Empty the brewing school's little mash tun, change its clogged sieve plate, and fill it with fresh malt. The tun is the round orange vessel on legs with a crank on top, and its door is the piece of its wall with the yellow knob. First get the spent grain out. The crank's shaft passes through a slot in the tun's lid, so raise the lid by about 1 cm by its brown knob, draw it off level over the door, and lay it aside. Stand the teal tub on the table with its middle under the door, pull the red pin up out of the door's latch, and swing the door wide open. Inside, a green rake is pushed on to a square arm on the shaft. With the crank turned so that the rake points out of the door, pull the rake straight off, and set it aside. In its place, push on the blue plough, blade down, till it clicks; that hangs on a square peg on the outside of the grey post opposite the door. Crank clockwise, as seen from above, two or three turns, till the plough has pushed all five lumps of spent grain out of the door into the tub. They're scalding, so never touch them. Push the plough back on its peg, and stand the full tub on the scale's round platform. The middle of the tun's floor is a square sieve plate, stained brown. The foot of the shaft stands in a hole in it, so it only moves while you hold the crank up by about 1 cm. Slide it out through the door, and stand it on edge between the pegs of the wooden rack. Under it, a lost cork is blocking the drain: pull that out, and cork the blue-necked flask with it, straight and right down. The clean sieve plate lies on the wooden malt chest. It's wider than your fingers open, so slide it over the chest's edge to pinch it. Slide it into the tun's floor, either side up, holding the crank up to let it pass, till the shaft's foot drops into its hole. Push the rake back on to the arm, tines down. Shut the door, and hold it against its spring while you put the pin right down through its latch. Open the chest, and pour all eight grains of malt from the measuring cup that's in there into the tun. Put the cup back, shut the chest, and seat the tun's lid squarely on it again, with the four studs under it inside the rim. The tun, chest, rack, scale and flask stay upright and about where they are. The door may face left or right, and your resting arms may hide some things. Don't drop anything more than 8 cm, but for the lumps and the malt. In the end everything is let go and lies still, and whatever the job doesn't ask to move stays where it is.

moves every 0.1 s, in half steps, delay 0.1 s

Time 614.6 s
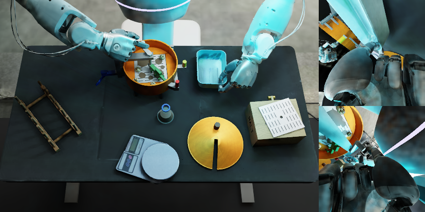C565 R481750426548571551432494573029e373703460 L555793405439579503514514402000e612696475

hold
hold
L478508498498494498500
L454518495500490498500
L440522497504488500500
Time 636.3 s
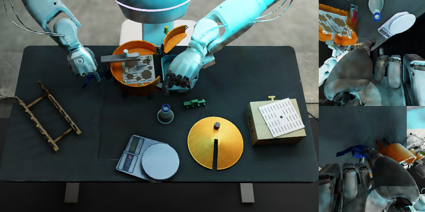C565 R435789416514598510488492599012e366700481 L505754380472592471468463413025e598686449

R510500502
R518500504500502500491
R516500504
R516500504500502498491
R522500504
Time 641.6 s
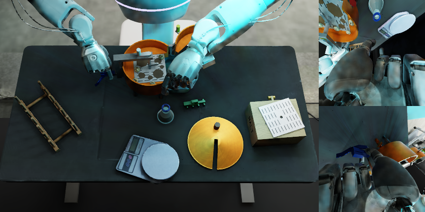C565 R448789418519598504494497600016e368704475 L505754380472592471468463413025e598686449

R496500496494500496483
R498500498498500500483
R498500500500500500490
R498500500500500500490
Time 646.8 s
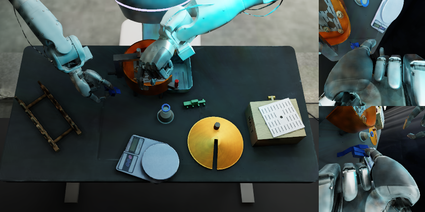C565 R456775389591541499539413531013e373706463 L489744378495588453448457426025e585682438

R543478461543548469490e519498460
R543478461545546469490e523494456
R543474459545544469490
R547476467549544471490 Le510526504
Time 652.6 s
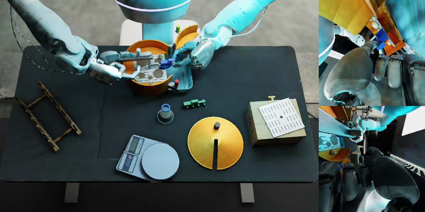C565 R477750408573533559463446576030e376700454 L510776423405529490511500401009e608718479

R501490528446454509500 Le500510518
R503492528446454507500
R503494528446454507500
R503496526448456509500
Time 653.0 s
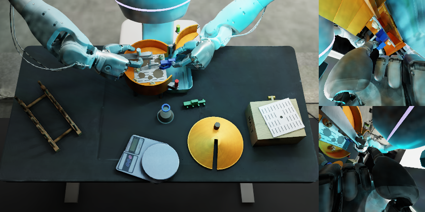C565 R477749413548564560438476575030e377698452 L510776423405529490511500401009e608719481

R503498526450458509500
R504498520464468505500
R504498514476478503500 Le500510516
R502500508488488502500 Le500508514
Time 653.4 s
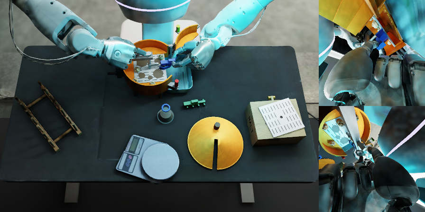C565 R477749417530583548422492562030e378695451 L510776423405529490511500401009e608719481

hold
hold
hold
hold
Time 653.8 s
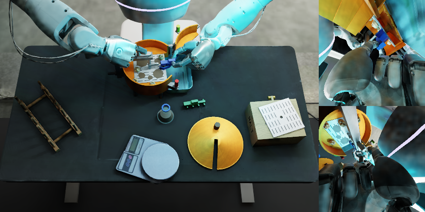C565 R477749417529583548421493561030e378695450 L510776423405529490511500401009e608719482

hold
hold
hold
L496500498498502498493
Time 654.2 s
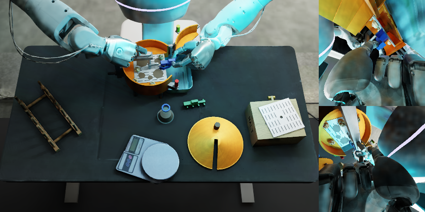C565 R477749417529583548421493560030e378695450 L510776423405529490511500401009e608720483

L492498498496502494493
L486498498
L480498498
L486498498
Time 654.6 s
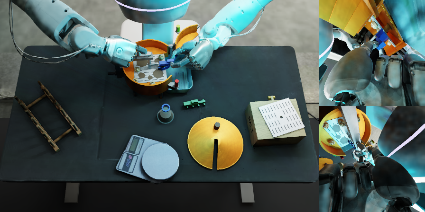C565 R477749417529583548421493560030e378695450 L507776422406532490510498401009e607720482

L488498500
L482498500e494516508
L486500500e496514510
L488500500
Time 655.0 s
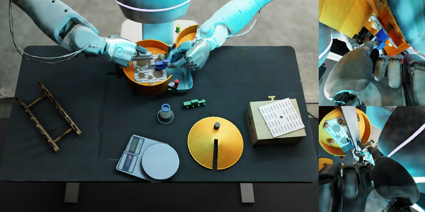C565 R477749417529583548421493560030e378695450 L505776422406532490510498401009e606723482

L484500500
L488500500
L488500500
L482500498
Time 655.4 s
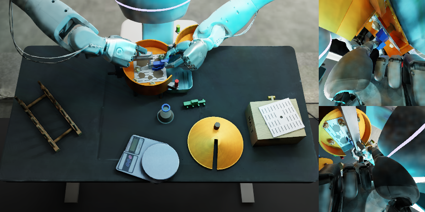C565 R477749417529583548421493560030e378695450 L502775422406532490510498401009e605724482

L488500498
Le498508510
hold
L500500500
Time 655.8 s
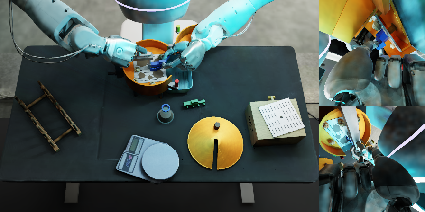C565 R477749417529583548421493560030e378695450 L501775422406532490510498401009e604726482

hold
hold
R504516504 L500500500500500500521
R508532510502500498500 L500500500500500500521
R506536510 L518488502500500500514
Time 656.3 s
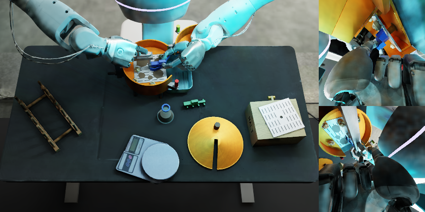C565 R478752419530582549421493560030e379696450 L501775422406532490510498401023e605724483

R504534510 L536474503
R502518504500500500477 L540462505
R500504500500500500477 L540454505
R500500500498500500494 L534458503
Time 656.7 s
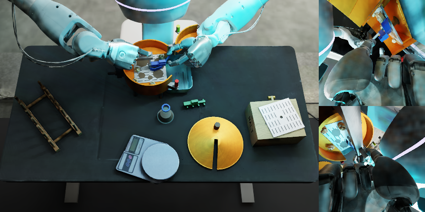C565 R478756420530582549420493560013e379698450 L509768422406532490510498401026e609717485

L526462503
L512478502
L502494500
L500500500
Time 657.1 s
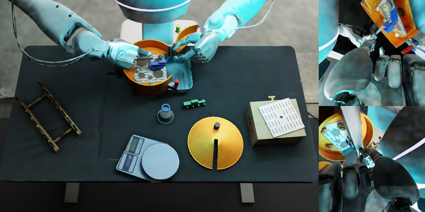C565 R478756420530582549420493560013e379698450 L512763423406532490510498401026e612711488

hold
R504500514
R505500532
R513500534
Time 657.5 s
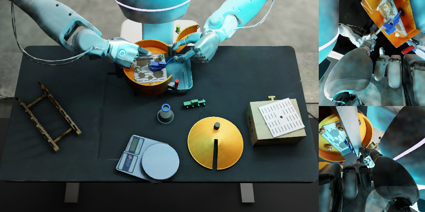C565 R479756424530582549420493560013e378698450 L512763423406532490510498401026e612711488

R519500528
R528500523
R532500517
R536500509
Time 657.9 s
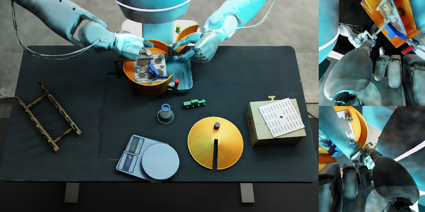C565 R484756430530582549420493560013e379698449 L512763423406532490510498401026e612711488

R538500501
R536500491
R536500485
R533500477
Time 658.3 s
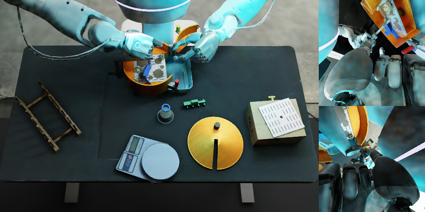C565 R493756429530582549420493560013e384699444 L512763423406532490510498401026e612711488

R527500471
R519500464
R511500462
R501500462
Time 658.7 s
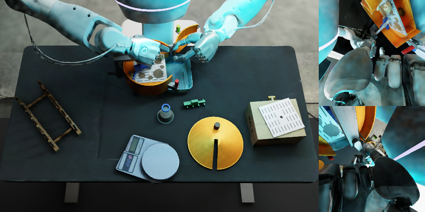C565 R497756422530582548420494560013e389699439 L512763423406532490510498401026e612711488

R495502462
R487502466
R481500470
R473500473
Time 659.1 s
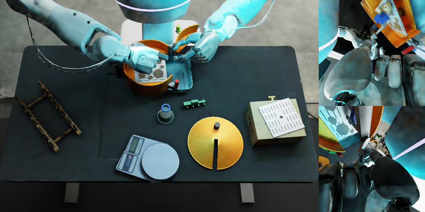C565 R494756414530582549420494560013e390698438 L512763423406532490510498401026e612711488

R468500477
R464500487
R462500493
R462500503
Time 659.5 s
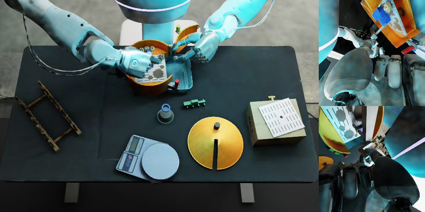C565 R487756412530582549420494560013e387697441 L512763423406532490510498401026e612711488

R462500509
R468500519
R473502525
R481502530
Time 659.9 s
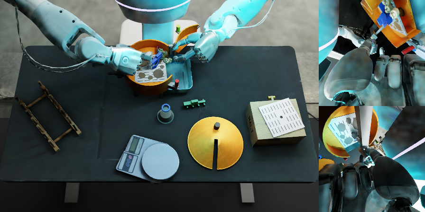C565 R480756416530582548420494560013e382697446 L512763423406532490510498401026e612711488

R487500534
R495500536
R503500536e488512518
R513500532e494512510
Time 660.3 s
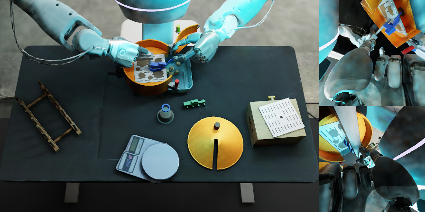C565 R479756424530582548420494560013e378697450 L512763423406532490510498401026e612711488

R521500530
R528500523
R532500517
R536500507
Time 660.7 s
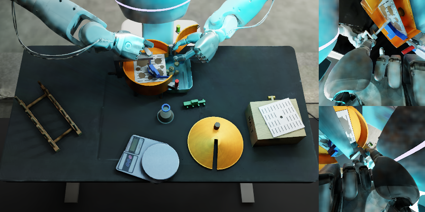C565 R485756430530582549420493560013e379698449 L512763423406532490510498401026e612711488

R538500501
R538500491
R536500483
R531500475
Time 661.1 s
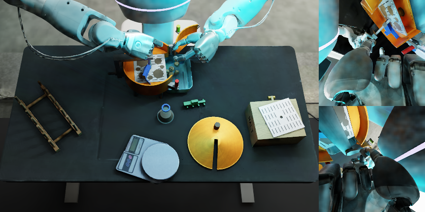C565 R493756429530582549420493560013e384699444 L512763423406532490510498401026e612711488

R525500471
R517500464
R511500460
R501502462
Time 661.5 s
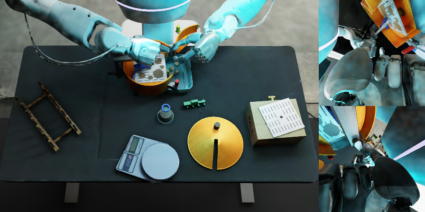C565 R497756421530582548421494560013e389699439 L512763423406532490510498401026e612711488

R493502464
R485500466
R479500470
R473500475
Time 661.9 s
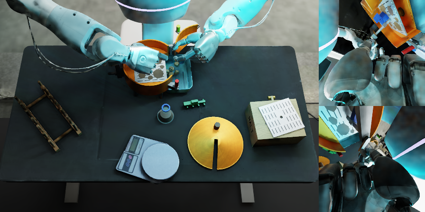C565 R494756414530582549420494560013e390699438 L512763423406532490510498401026e612711488

R468500479
R464500487
R462500493
R462500503
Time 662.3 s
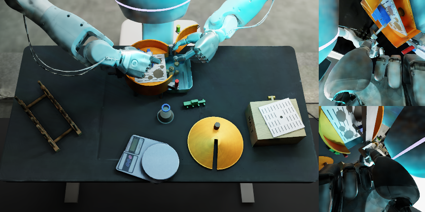C565 R487756412530582549420494560013e386698441 L512763423406532490510498401026e612711488

R462502511
R468502519
R473500525
R481500530
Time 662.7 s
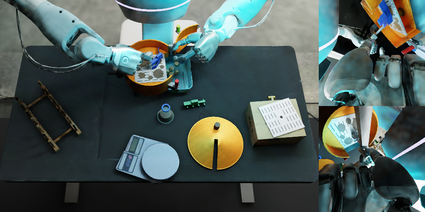C565 R480756416530582548420494560013e382698446 L512763423406532490510498401026e612711488

R489500532
R496500518
hold
hold
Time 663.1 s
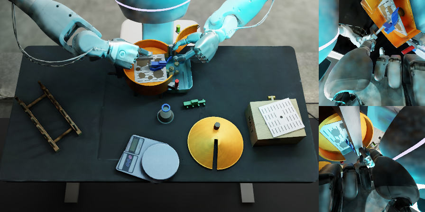C565 R479756420530582548420494560013e379697450 L512763423406532490510498401026e611712487

hold
L490520496500506502500
L480540494502510502500
L474548491504512502500
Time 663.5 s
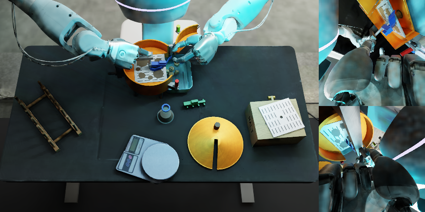C565 R479756420530582548420494560013e379697450 L510768422405531494506499400026e610716486

L474550489502514502500
L462534493500508502500
L450520499
L470510499500500500472
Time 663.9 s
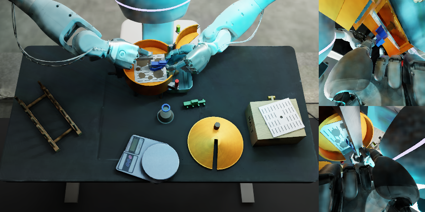C565 R479756420530582548420494560013e379697450 L502776421405530500500500400026e606723482

L494500500500500500472
L502500500500500500492
L500500500500500500492
L500500498500500500492
hold
R500500500500500500522 L518500500
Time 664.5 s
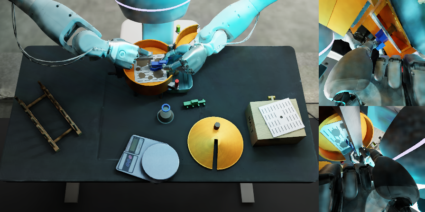C565 R479756420530582548420494560013e379697450 L501776421405530500500500400010e605725481

R500500500500500500522 L534500501
R494468490500500500511 L538500501
R488436482 L540500501
R492458482518512498500 L542496503
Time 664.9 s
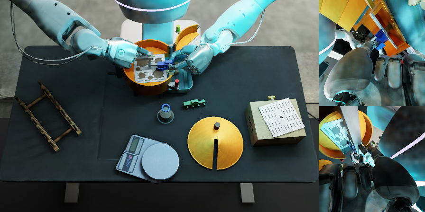C565 R477749418530582548421494560029e378697450 L509776421405530500500500400010e607721483

R496490484534524499500 L544492503
R498502480546534497500 L514476492494504488492
R499502476554542495500 L482462482487508476492
R499506474556542495500 L461444463477512461492
